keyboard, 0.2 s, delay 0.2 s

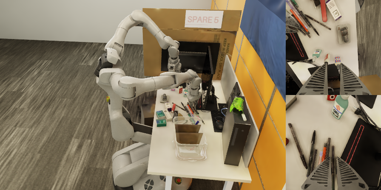R 409 1224 1636, 13 95 30, 93 -22 30, 14. L 261 1050 1787, 12 94 32, -94 0 34, 37. Base. Camera 1245, 0 56 83, 100 0 0

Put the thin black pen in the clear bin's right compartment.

R> x1
